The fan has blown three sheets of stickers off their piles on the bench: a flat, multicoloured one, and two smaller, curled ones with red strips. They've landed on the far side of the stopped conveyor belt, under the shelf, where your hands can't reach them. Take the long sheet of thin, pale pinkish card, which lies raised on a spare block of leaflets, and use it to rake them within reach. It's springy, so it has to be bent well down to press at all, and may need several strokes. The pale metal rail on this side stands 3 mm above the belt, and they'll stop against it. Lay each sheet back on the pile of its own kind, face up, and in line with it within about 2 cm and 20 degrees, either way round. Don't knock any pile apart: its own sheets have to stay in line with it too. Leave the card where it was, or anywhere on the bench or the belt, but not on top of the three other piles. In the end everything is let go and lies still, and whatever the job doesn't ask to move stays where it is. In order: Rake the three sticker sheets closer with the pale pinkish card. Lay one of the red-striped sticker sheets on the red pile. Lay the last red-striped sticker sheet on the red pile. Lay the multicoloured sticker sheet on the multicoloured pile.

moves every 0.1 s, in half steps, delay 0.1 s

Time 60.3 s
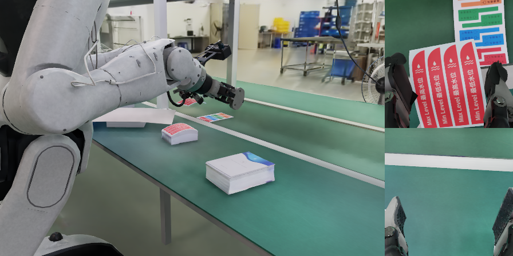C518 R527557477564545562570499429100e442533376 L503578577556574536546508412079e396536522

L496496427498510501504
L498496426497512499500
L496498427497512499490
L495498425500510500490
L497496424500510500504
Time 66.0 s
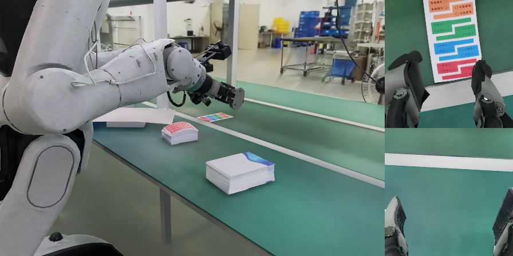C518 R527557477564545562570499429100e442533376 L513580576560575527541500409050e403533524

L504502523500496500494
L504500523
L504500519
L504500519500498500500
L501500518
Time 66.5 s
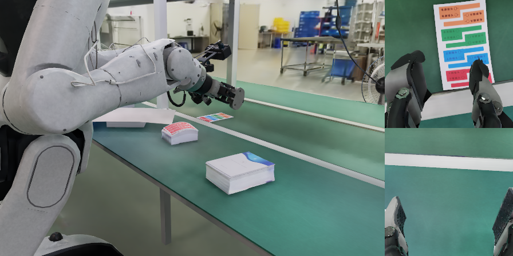C518 R527557477564545562570499429100e442533376 L513581580559576528543500410045e405531526

L503500517499498498500
L503500517
L500500512
L499498507
hold
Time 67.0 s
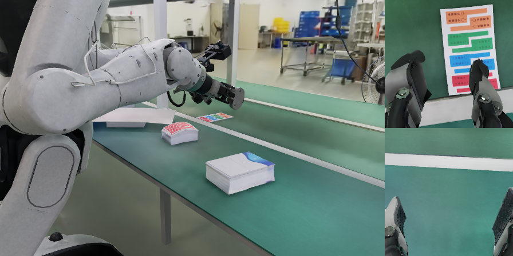C518 R527557477564545562570499429100e442533376 L514581583559576528544500410045e407530527

hold
L503526505494500510500
L507548508490500519500
L508536502491500517500
L509526500491500512500
L507528501491500512500
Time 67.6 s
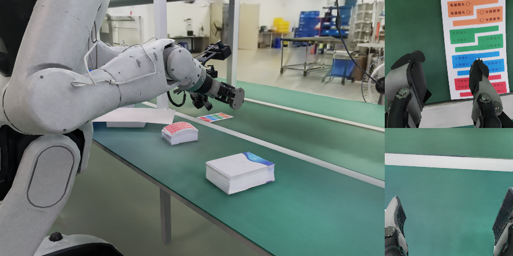C518 R527557477564545562570499429100e442533376 L514588584551583524544499410045e413525530

L508526502492500511500
L508518502495500507500
L506514499497502506500
L503512498497502506500
L503510498
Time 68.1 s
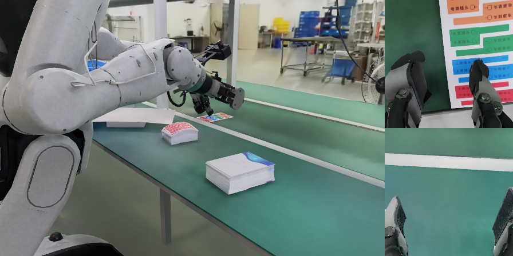C518 R527557477564545562570499429100e442533376 L515594585543588520544498410045e421517533

L504510500
L503512496
L503512496
L500510496
L496510493
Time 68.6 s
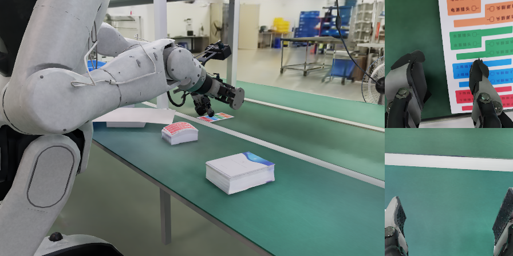C518 R527557477564545562570499429100e442533376 L516596586543588520544499410045e424514534

L494510494
L494510494
L494510494
L494510494
L494510494
L494510494
L494510494
L496510493
L496510493
L493510492
L493510492
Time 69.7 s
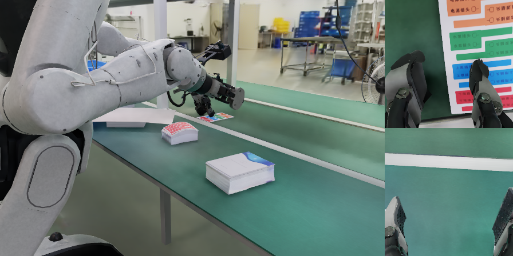C518 R527557477564545562570499429100e442533376 L517596586543588520544499410045e425514534

L494510494
L494510494
L494510494
L494504494498500501495
L494498494498500501495
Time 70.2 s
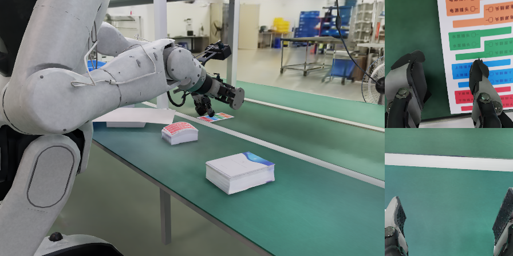C518 R527557477564545562570499429100e442533376 L517596585543588520544498410044e424514534

L494500497498500501460
L497500502500498500460
L497500504502500499473
L499500503500500500492
L499500503500500500493
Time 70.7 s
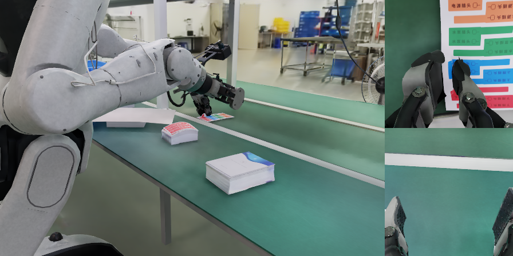C518 R527557477564545562570499429100e442533376 L516596584543588519544498410008e423516534

L499498503500500500493
L498466501
L495436498
L500418500
L499420498
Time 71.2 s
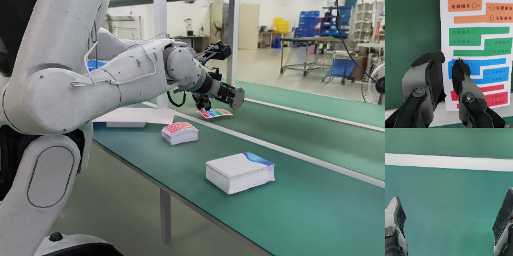C518 R527557477564545562570499429100e442533376 L515588584542589518544497410008e420518533

L499420498
L499420498
L500452500
L501484502
hold
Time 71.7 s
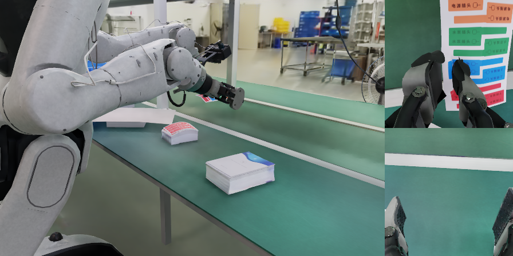C518 R527557477564545562570499429100e442533376 L514572583543588518544497410008e417521533

hold
hold
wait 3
L474494494502498499493
L448490488
L436492483502498499493
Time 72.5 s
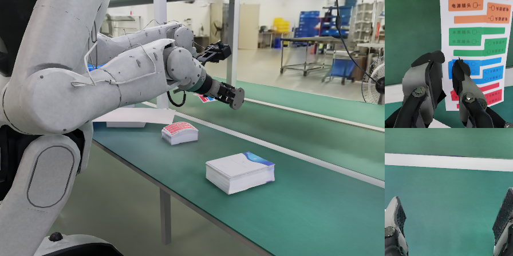C518 R527557477564545562570499429100e442533376 L511571582543588519544498410008e414523533

L436492483
L436490483501498497493
L434490484
L434490484501498497493
L437490485503498496493
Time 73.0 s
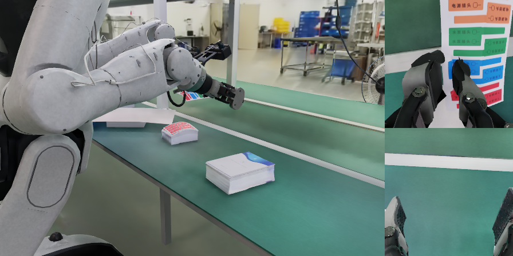C518 R527557477564545562570499429100e442533376 L494568578544587521546498411008e399533529

L434492484
L434490484501496497493
L435490486
L435490486e432510497
L435492490501498497493e431506499
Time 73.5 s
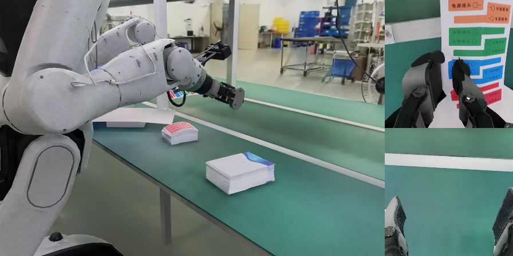C518 R527557477564545562570499429100e442533376 L478565575545586523548498412008e384538524

L437492494
L439496497501496497493
L440496504
L441498510500496500493e440492504
L443496516e440488511
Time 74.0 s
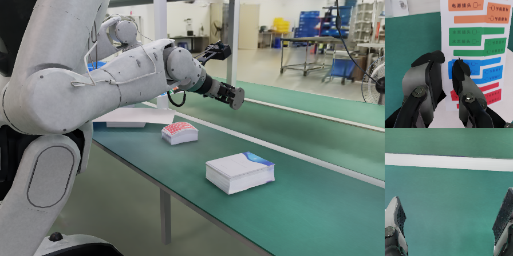C518 R527557477564545562570499429100e442533376 L462564574546585525550498413008e369538522

L442498523502496499493
L444500527502494499493
L445504533
L450504537500496500493e448480518
L449506544502494499493e448476522
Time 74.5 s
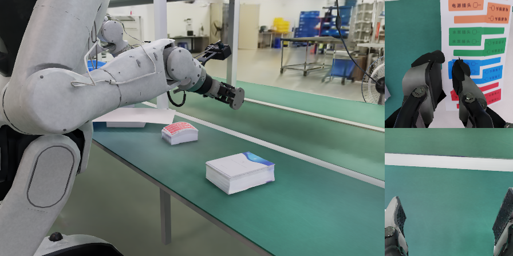C518 R527557477564545562570499429100e442533376 L448564580546585527553498415008e356535523

L447506548503494501493
L448508547500494500493
L450508551500494500493
L450510551498492501493e462476519
L449512549498492501493e460472522
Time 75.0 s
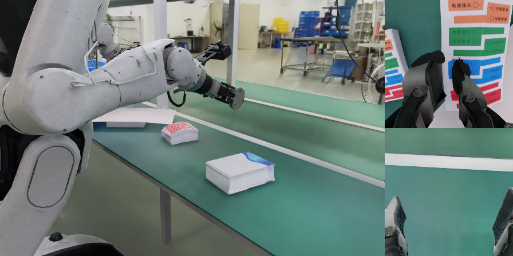C518 R527557477564545562570499429100e442533376 L436565592545585529557498418008e347531526

L444516547501492502493
L445520542499492503493
L448524538497490504493
L448524538499488503493
L448528534498488501493e475484500
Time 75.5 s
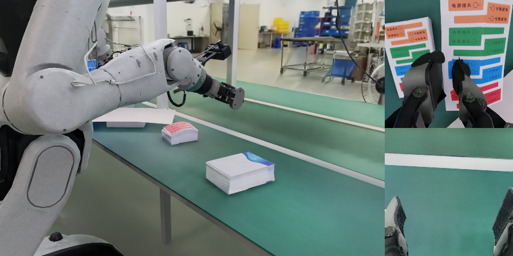C518 R527557477564545562570499429100e442533376 L423570602541586532563499423008e340527528

L446532530497488502493e476484502
L442534532496488505493
L445534533497490502493
L452532533497494502493
L460528527
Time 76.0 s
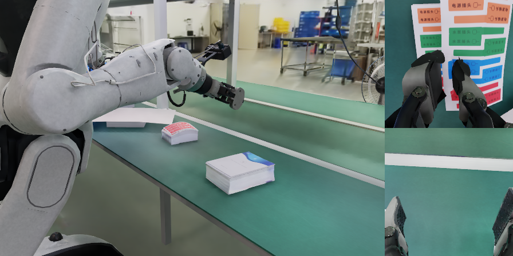C518 R527557477564545562570499429100e442533376 L409578610536587533570498429008e336525527

L470520524498498501493
L482512512
L489514509
L492518507
L492520507
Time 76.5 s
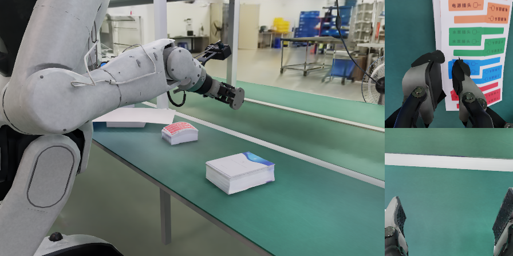C518 R527557477564545562570499429100e442533376 L404582614535588533571498430008e335524528

L496516505
L496514505
L496512505
L496514505498500501493
L499510503
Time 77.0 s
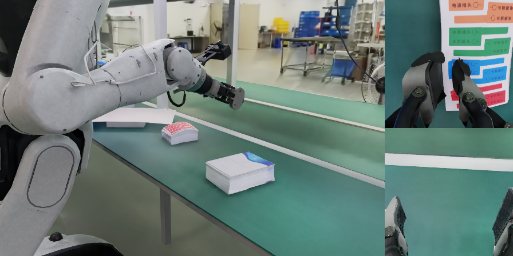C518 R527557477564545562570499429100e442533376 L402586616534588533571498430008e336524528

L501506502500500500529
L501504502500500500529
L503502501500500500522
L503500501500500500506
hold
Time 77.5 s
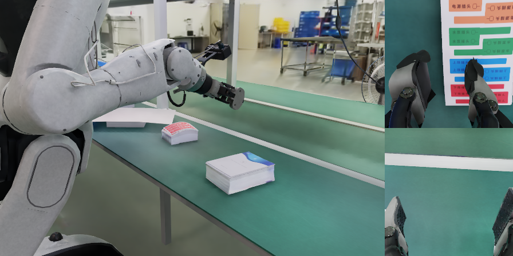C518 R527557477564545562570499429100e442533376 L401587616534588532571498430035e336524528

hold
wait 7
L501466497501500497500
L500432496504500495500
L501414490515502490500
L500416479519502485500
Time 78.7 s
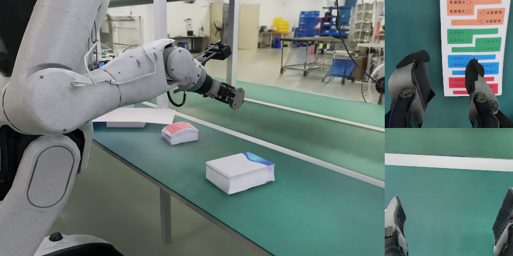C518 R527557477564545562570499429100e442533376 L402578615536587535571498430036e334523527

L500422470520500482500
L500420470522500481500
L498454480513500490500
L495488491
hold
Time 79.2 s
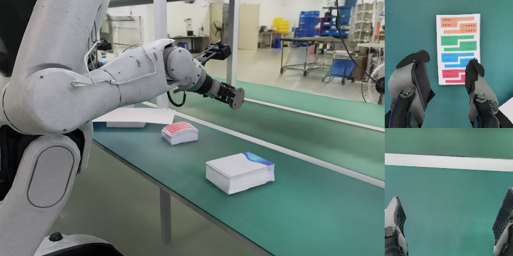C518 R527557477564545562570499429100e442533376 L403562610546576546571500429036e328522515

hold
hold
hold
hold
hold
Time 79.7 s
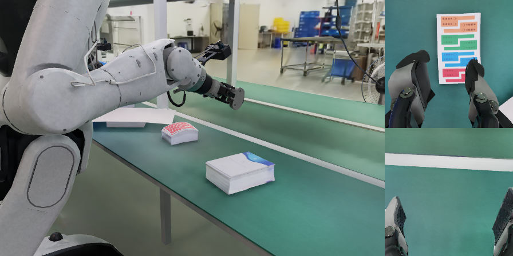C518 R527557477564545562570499429100e442533376 L402562610546576546571500429036e328522514

hold
hold
hold
hold
hold
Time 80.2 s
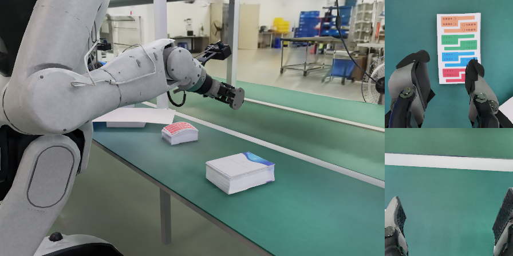C518 R527557477564545562570499429100e442533376 L402562610546576546571500429036e328522514

hold
hold
hold
hold
hold
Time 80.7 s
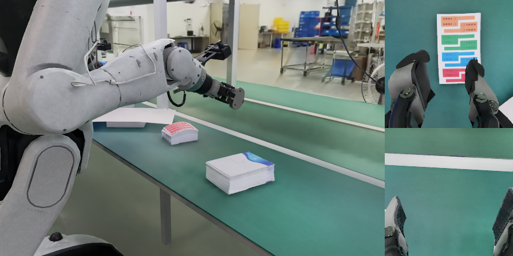C518 R527557477564545562570499429100e442533376 L402562610546576546571500429036e328521514

done
